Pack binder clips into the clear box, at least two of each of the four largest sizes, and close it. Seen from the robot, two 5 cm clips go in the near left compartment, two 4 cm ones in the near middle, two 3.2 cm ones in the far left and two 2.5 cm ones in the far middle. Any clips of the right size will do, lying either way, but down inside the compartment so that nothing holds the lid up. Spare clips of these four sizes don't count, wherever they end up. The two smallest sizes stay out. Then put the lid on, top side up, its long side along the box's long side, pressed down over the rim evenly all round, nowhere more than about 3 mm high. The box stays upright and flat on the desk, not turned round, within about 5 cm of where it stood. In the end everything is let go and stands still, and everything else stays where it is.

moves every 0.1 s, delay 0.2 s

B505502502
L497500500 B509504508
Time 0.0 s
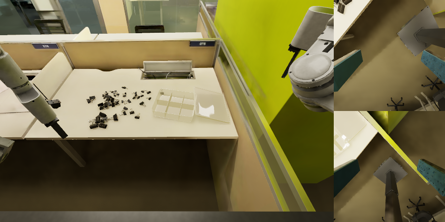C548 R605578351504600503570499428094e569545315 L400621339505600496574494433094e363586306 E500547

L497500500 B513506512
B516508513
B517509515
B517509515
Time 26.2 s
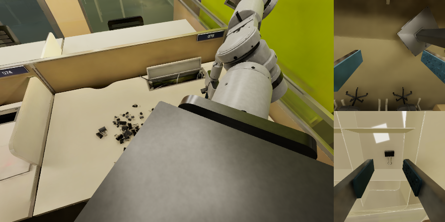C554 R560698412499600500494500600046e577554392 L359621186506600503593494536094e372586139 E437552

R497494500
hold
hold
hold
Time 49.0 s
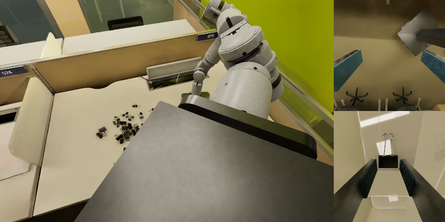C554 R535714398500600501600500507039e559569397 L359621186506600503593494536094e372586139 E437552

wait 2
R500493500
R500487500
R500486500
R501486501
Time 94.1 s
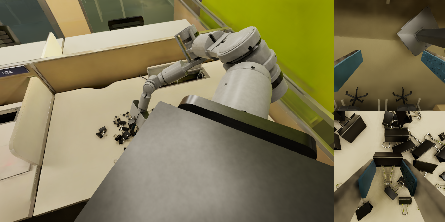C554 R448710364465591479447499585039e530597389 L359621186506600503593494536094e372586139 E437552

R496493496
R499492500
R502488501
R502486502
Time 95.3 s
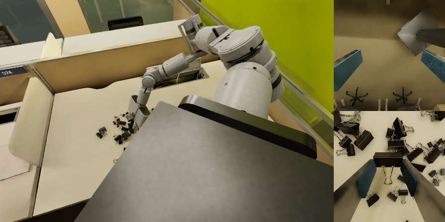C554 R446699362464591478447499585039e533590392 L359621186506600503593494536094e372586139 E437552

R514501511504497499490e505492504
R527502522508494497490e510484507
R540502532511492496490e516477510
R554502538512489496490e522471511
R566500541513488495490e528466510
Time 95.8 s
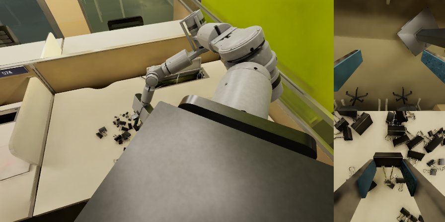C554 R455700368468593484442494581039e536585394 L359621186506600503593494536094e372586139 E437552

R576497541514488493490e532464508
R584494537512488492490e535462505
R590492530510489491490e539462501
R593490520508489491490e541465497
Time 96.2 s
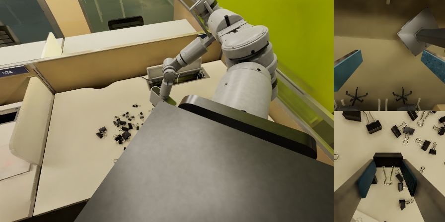C554 R486700385479598498427486567039e548571398 L359621186506600503593494536094e372586139 E437552

R593489508505490492490e542467493
R588489495502492493490e542471490
R580489484500493494490e539476487
R570490476499495495490e536481486
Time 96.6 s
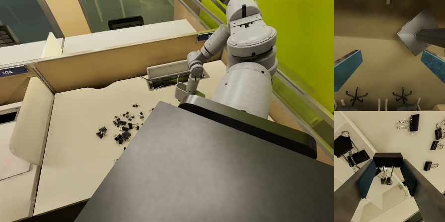C554 R527696391492600505416490553039e566557397 L359621186506600503593494536094e372586139 E437552

R557492471497496496490e531486486
R544494472497497497490e525490487
R530495477497499499490e518493490
R517497486e510496494
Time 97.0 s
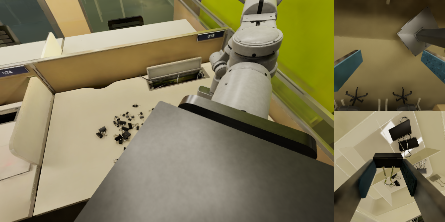C554 R555692380499600502411498545039e580549391 L359621186506600503593494536094e372586139 E437552

R506499495e501499500
R498500500
hold
hold
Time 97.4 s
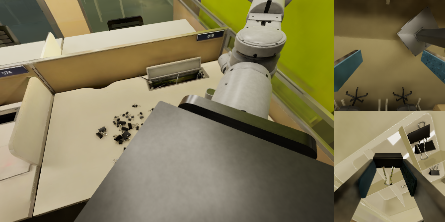C554 R562691375499600500411500545039e585547388 L359621186506600503593494536094e372586139 E437552

hold
hold
R500505500
R501511500
R502513498
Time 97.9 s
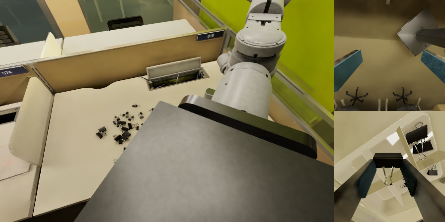C554 R562692375499600500411499546039e583547389 L359621186506600503593494536094e372586139 E437552

R503514498
R503514498
R502512498
R502512499
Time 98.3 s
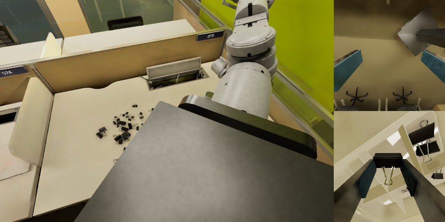C554 R562697375499600500411499546039e574551394 L359621186506600503593494536094e372586139 E437552

R501514499
R501514499
R501513499
R501507499
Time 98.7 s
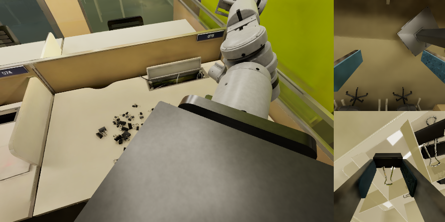C554 R562703375499600500411499545039e570557396 L359621186506600503593494536094e372586139 E437552

R501508499
R500512500
R501513499
R501513499
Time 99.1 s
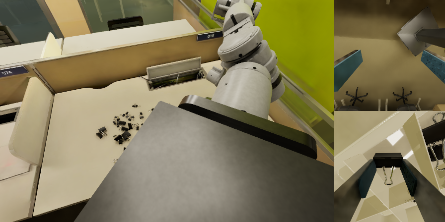C554 R563708375499600500411499545039e568561396 L359621186506600503593494536094e372586139 E437552

R501508499
R500505499
R500505500
R500503500500500499514
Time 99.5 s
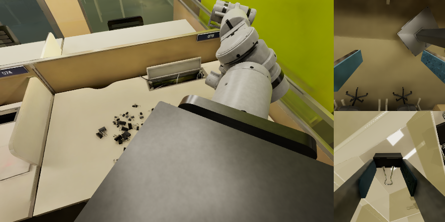C554 R563712374499600500411499545039e566566396 L359621186506600503593494536094e372586139 E437552

R500501500500500499510
hold
hold
hold
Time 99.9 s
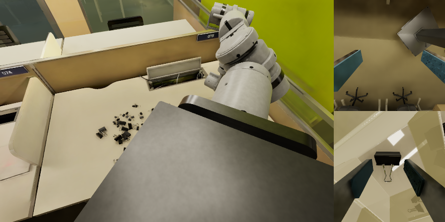C554 R563713374500600499411500546049e565567396 L359621186506600503593494536094e372586139 E437552

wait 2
R500493500
R500487500
R499486500
R500486501
R499489501
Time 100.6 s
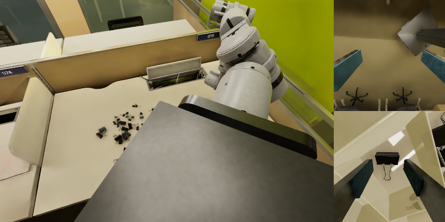C554 R562710374500600499411500545049e566565396 L359621186506600503593494536094e372586139 E437552

R499489501
R499487500
R499486500
R499486501
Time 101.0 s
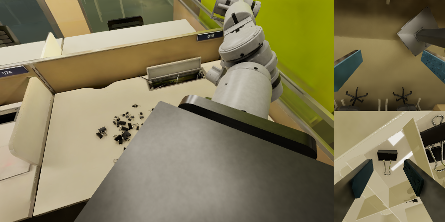C554 R562705374500600499411500545049e568559396 L359621186506600503593494536094e372586139 E437552

R500488501
R498489501500500501512
R496487501500500501512
R495486500
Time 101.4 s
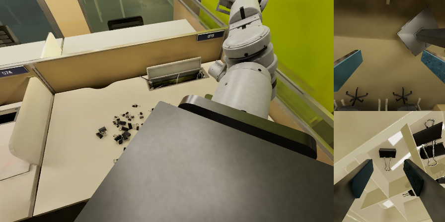C554 R562700374500600499410500544053e571554395 L359621186506600503593494536094e372586139 E437552

R494487500
R494487501
R495486501
R495489501
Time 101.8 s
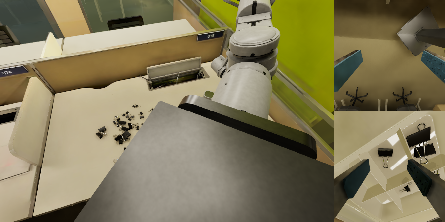C554 R561694374499600499410500544061e576549393 L359621186506600503593494536094e372586139 E437552

R496495501
R498498500
hold
hold
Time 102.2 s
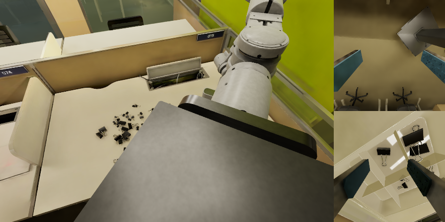C554 R559690375499600500410499544061e582547390 L359621186506600503593494536094e372586139 E437552

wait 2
R497501508501500499500e494500503
R489503530505501498500e483502509
R475504556509503497500e471505514
R456505574512505497500e457509518
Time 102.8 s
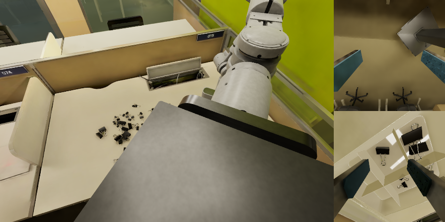C554 R558691378500600502411499546061e580547391 L359621186506600503593494536094e372586139 E437552

R435504580514508499500e445514519
R412503574513509501500e435519516
R394503557511512504500e427525511
R381505531507516507500e423531503
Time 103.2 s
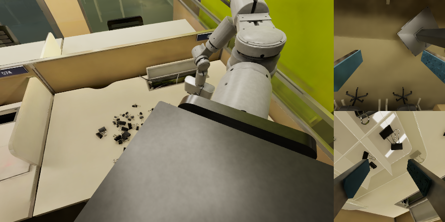C554 R536693411504598520416493554061e560552398 L359621186506600503593494536094e372586139 E437552

R378508502501518508500e423536494
R382512473496520508500e425539485
R394514449492520507500e431539477
R409515431488519506500e440537471
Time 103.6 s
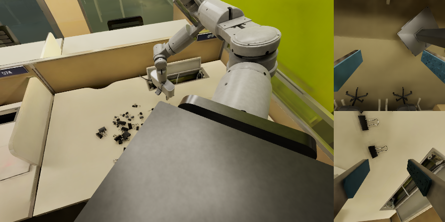C554 R485695421501596527434480573061e529565398 L359621186506600502593494536094e372586139 E437552

R429514425486518504500e451533469
R447512428486516501500e461527470
R464508442488512500500e472520476
R481504463492506500500e485510486
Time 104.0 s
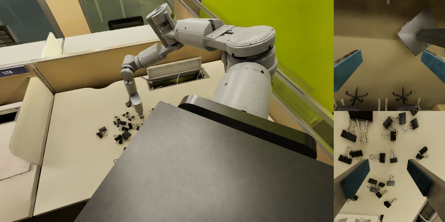C554 R448701394499600510460491591061e505580387 L359621186506600502593494536094e372586139 E437552

R494501486497502500500e495503495
R499500498
hold
hold
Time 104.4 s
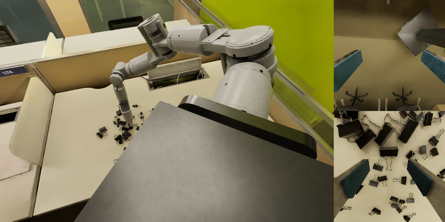C554 R440703379499600500467500594061e498585381 L359621186506600502593494536094e372586139 E437552

hold
R498505500500500500492
R496510499500499500492
R496512497
R495513497
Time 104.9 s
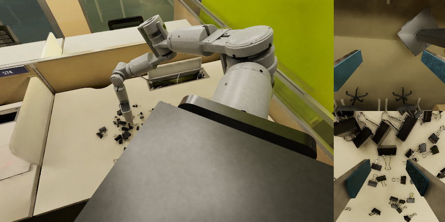C554 R440704381500600500469500595055e497586380 L359621186506600502593494536094e372586139 E437552

R496510498
R499510498
R500513499
R500514500
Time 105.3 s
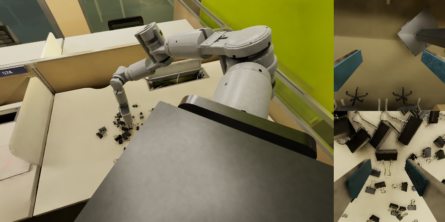C554 R439709380500600500468500595054e495590376 L359621186506600502593494536094e372586139 E437552

R500513499
R500507499
R500505499
R500506500
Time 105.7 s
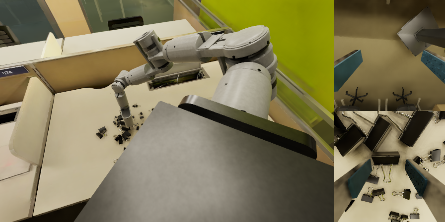C554 R439715380500600500468500595054e493594373 L359621186506600502593494536094e372586139 E437552

R500503500500499500476
R500500500500499500476
R500499500500500500487
R500500500500500500491
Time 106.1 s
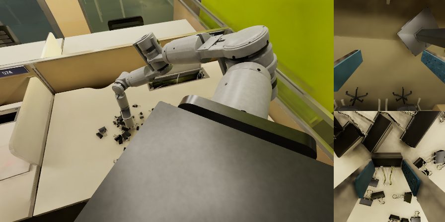C554 R439716380500600500467500594042e493595371 L359621186506600502593494536094e372586139 E437552

R500500500500500500491
R500499500500500500491
R500493500
R500488500
R500486501
R500486501
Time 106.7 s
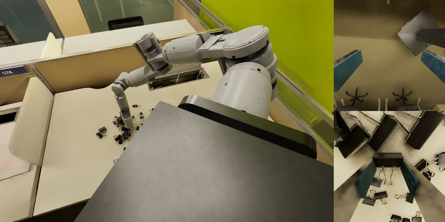C554 R438715378500600499466500594040e493594372 L359621186506600502593494536094e372586139 E437552

R500486500
R500490501
R503490502
R505488501
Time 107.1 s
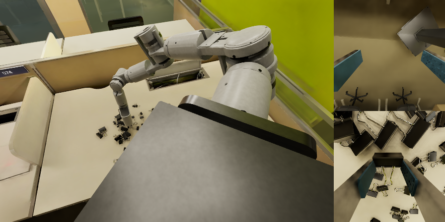C554 R438710378499600499466500594040e495590376 L359621186506600502593494536094e372586139 E437552

R505487502
R506487502
R506487501
R503493501
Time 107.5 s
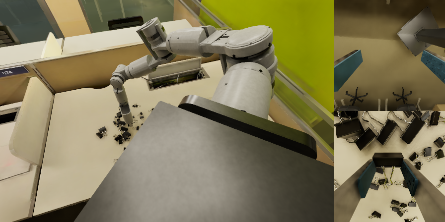C554 R440705378499600499466500594040e497587380 L359621186506600502593494536094e372586139 E437552

R500498501
hold
hold
R504499505501501500490e503498503
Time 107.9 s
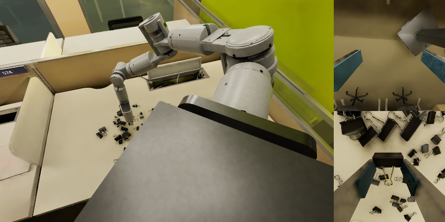C554 R441702379499600499466500594040e499584382 L359621186506600502593494536094e372586139 E437552

R513499519503504500490e511494509
R526498537505508501490e521489517
R541497551507512501490e533484524
R557496559508515500490e542480526
R572494559507517501490e551475526
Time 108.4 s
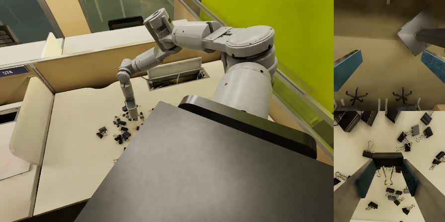C554 R450702390499600505475495597040e506581387 L359621186506600502593494536094e372586139 E437552

R586492554506520501490e560471524
R599491544505523501490e566469519
R606491527503525501490e571468512
R610490509500527501490e573469504
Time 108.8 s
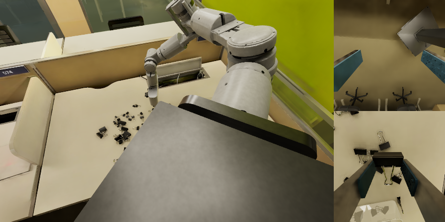C554 R483700413501599515504485599040e529570397 L359621186506600502593494536094e372586139 E437552

R607490491498528502490e573469496
R601490473497529503490e570471488
R588490459495528504490e565475482
R572491451494526504490e558479478
